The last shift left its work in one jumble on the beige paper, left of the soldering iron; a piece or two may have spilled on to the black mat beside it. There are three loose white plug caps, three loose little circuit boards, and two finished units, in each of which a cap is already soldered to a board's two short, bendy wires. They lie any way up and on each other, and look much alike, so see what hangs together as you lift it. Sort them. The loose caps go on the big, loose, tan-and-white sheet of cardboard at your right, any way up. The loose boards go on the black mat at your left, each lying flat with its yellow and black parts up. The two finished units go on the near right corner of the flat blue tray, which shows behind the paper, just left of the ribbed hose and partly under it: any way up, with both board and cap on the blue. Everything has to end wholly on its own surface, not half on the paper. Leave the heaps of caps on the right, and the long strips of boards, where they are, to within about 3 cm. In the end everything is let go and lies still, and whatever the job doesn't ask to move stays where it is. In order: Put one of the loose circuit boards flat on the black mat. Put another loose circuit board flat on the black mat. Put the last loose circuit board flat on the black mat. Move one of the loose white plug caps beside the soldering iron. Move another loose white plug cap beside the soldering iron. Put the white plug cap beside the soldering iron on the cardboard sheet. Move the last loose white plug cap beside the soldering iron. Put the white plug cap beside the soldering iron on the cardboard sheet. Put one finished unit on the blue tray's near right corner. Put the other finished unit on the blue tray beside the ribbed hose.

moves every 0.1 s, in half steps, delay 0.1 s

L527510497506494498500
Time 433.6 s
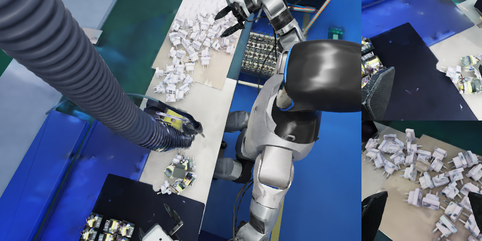C572 R536650394421559481482507598083e595634365 L481650231446557562575499566082e546639217

L555522494511488496500
L571522492513484500500
L552508497510490503500e566510502
L546510511508492504495e566506507
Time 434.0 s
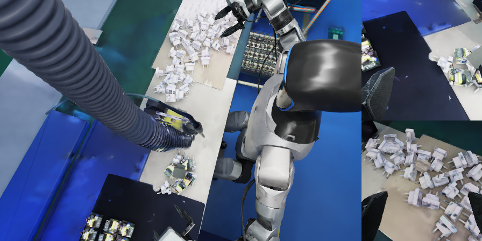C572 R536650394421559481482507598083e595634365 L492655229443555561568491573082e556643219

L550518527508494504495
L557528537512492504500
L543520527508494504500
L540522531505496502494e557506525
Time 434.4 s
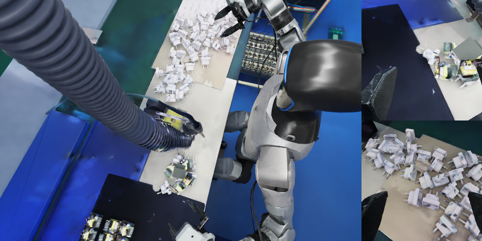C572 R536650394421559481482507598083e595634365 L499659233440551561565487575078e566646222

L545528537504496501494e564502531
L553536549508496499500
L536524543505498502500
L532522538503500501493
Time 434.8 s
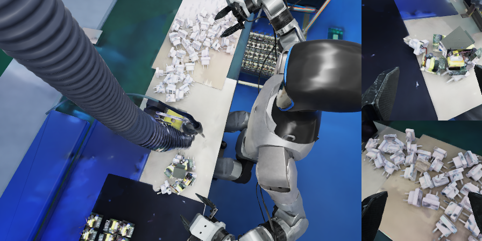C572 R536650394421559481482507598083e595634365 L508665239436549560561484578073e577648229

L530522532502500499493
L529524528
L523520524502498499500
L520516521
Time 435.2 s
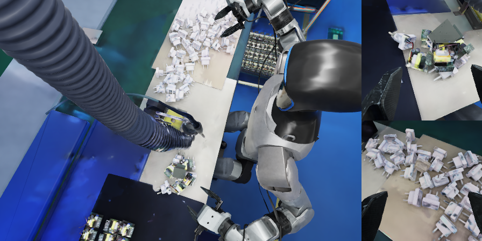C572 R536650394421559481482507598083e595634365 L512668243435547560560482578066e582649234

L519514517
L516512516
L515510514502500499500
L516510516
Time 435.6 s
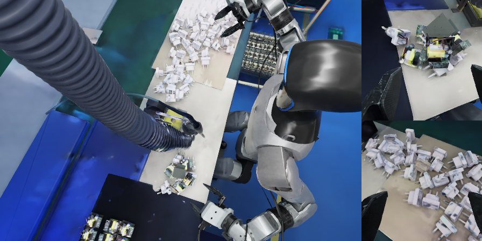C572 R536650394421559481482507598083e595634365 L514671246435547559559482579066e585649238

L515510514
L513508512e515490506
L508504510e511490501
L505502507
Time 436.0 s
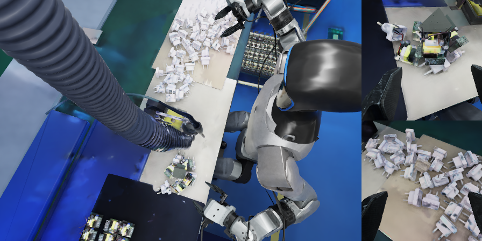C572 R536650394421559481482507598083e595634365 L516673246435548558558482580066e587649240

L503498508
L505498507
L505498507
L504498505
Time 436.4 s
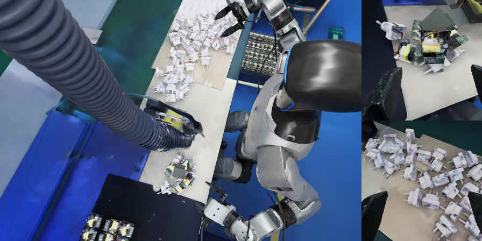C572 R536650394421559481482507598083e595634365 L516672247435548559558482579066e587648240

L501500504
hold
hold
hold
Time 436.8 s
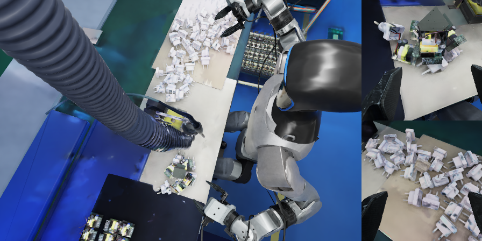C572 R536650394421559481482507598083e595634365 L516672247435547560559481579066e587648240

hold
L485518518503498497500
L469536534504498494500
L473536531504500494500
L474536528
L470536529
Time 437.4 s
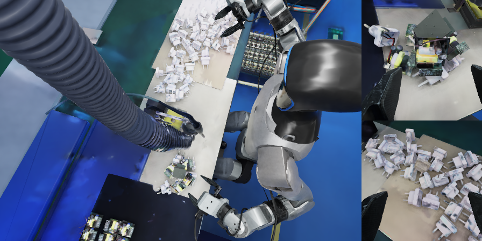C572 R536650394421559481482507598083e595634365 L511676253435545561558478578066e584652241

L468534530
L475530526
L486520515
L494512508
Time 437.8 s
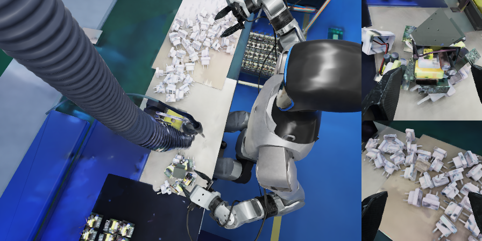C572 R536650394421559481482507598083e595634365 L507680257435546561558478578066e581655241

L499506503497500497460
L498504501497500499460
L498502501497500499460
L499500503498502501460
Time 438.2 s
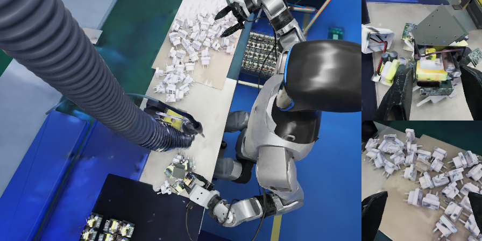C572 R536650394421559481482507598083e595634365 L507681257436547560557477579043e580655242

L498500501498502501460
L500500500500500500460
L503480497
L506460494
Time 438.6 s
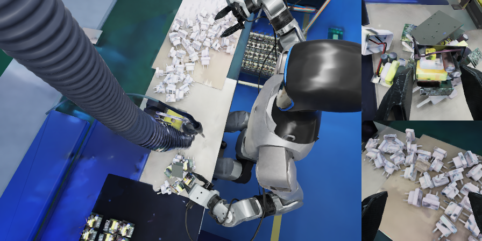C572 R536650394421559481482507598083e595634365 L507681257436547560558478579043e580655241

L519434481
L528418476
L521442482
L510468492
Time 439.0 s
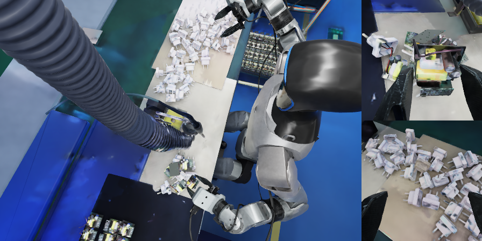C572 R536650394421559481482507598083e595634365 L510670254436548560558479579043e581653239

L503490497
L502496499
hold
hold
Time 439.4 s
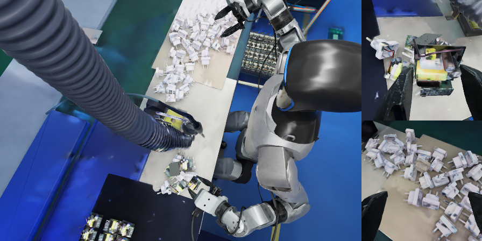C572 R536650394421559481482507598083e595634365 L510669254436547560558479579043e582652238

hold
hold
hold
hold
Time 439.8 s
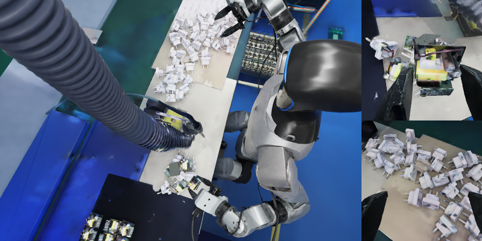C572 R536650394421559481482507598083e595634365 L510669254436547560558478579043e581652237

L485500474491504499490
L467500448484506497490
L454500429480506496490
L468502443486500496490
L466506440483500495490
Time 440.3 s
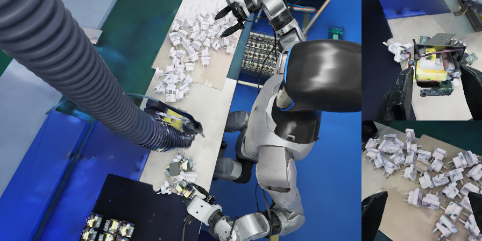C572 R536650394421559481482507598083e595634365 L505668247440553560562484577043e575650229

L460506433479504495490
L452506422475506494490
L454510423470506487490
L459516425466506480490
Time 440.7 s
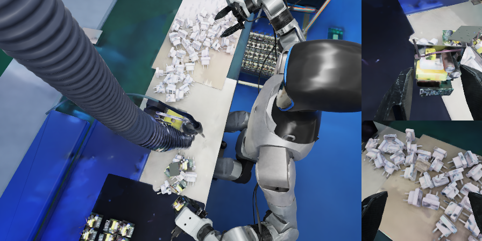C572 R536650394421559481482507598083e595634365 L498669235446564554565492575043e565644221

L464518434461508478490
L471522442462506475490
L476520449462508475490
L479522452463506473490
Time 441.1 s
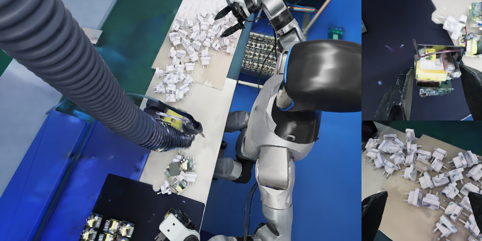C572 R536650394421559481482507598083e595634365 L493672227459580543570498571043e556637215

L481520456463506473490
L484520459463506473490
L488520460462504471490
L489520462462504471490e439454508
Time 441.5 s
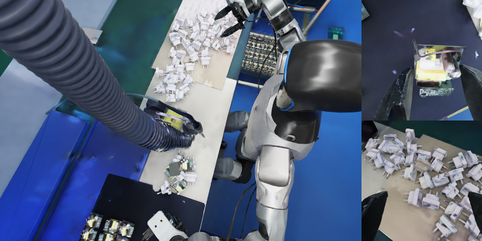C572 R536650394421559481482507598083e595634365 L490675221478594525575500566043e544629214

L486518460460506471490
L493522460462504471490
L499528460461504467490
L500526451457504466490
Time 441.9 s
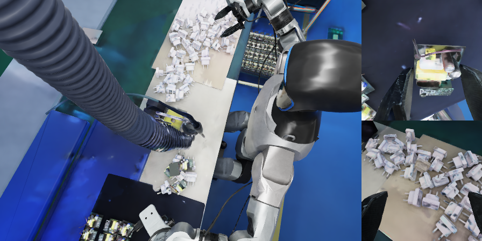C572 R536650394421559481482507598083e595634365 L488678219493599510579499561043e534624217

L499528449461504473490
L505536454467502478490
L501528460474502486490
L493514468481502494490e478500516
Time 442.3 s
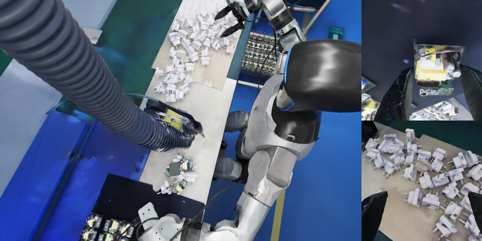C572 R536650394421559481482507598083e595634365 L488685215510599493582496557043e526628222

L491508475487500498490e486494509
L493508486492498501490
L494508487495496504490
L490508491498498505490
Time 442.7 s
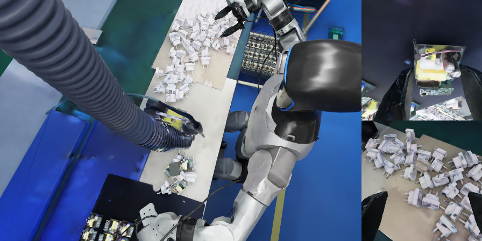C572 R536650394421559481482507598083e595634365 L489688212514598486583496556043e524629223

L489506491498498505490
L487504492498498505490
L487498492498498505490
L488494489496498506490
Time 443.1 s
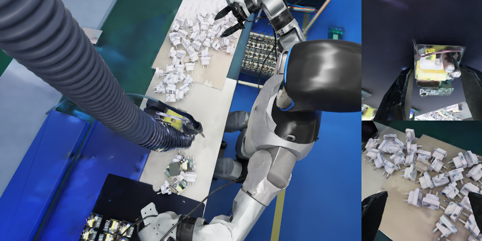C572 R536650394421559481482507598083e595634365 L489690212514598487583496556043e524630224

L489494491496498506490
L489494491496498506490
L489494491496498506490
L489494491496498506490
L489494491496498506490
L491494493
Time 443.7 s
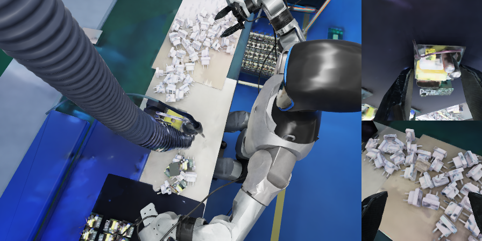C572 R536650394421559481482507598083e595634365 L489691212513598486582497557043e524630224

L492494496
L494494496
L496496499
L497496499
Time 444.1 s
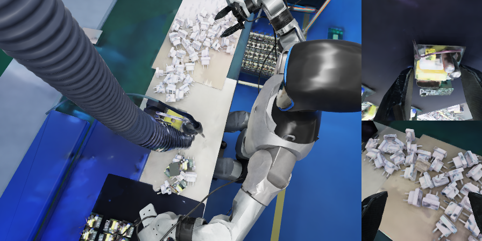C572 R536650394421559481482507598083e595634365 L488690211512598485582498557043e524630224

hold
hold
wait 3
L500500500500500500515
L500500500500500500515
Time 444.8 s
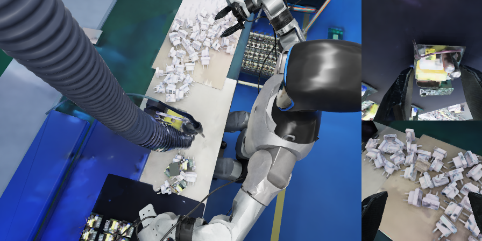C572 R536650394421559481482507598083e595634365 L488690211512598485582499557043e524630224

L500500500500500500513
hold
hold
hold
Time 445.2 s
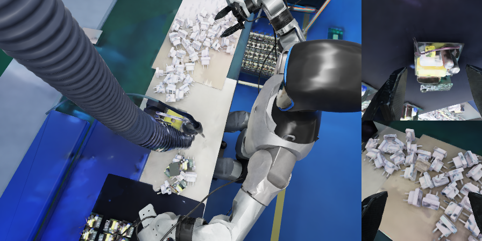C572 R536650394421559481482507598083e595634365 L488690211512598485582499557056e524628224

hold
L498462505
L495424510
L495420517498518501500
L502442525498534501500
L507466527496546501500
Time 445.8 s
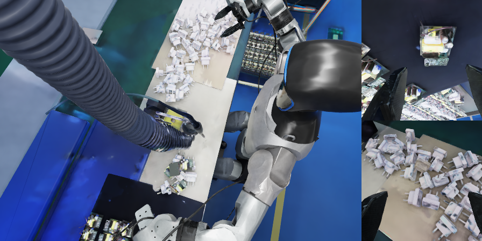C572 R536650394421559481482507598083e595634365 L487678211510598483585501553056e525623222

L505478532499548503500
L504488537501550504500
L503486533501550504500e520458491
L503484533501550504500e519456493
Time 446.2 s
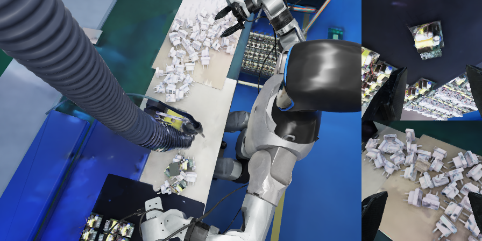C572 R536650394421559481482507598083e595634365 L488673215501597477597504524056e529616219

L507490533501548502500
L513496531500548500500
L511492532501548502500
L510494535501548502500
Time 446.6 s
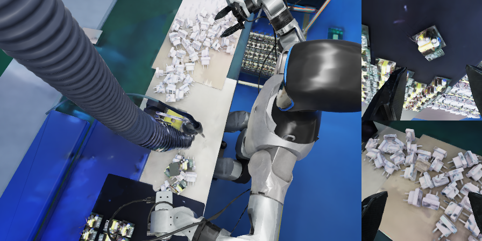C572 R536650394421559481482507598083e595634365 L488670219492597476600506495056e533609218

L510494535501548502500
L511496537500548500500
L513498538500548500500
L516498539498548501500
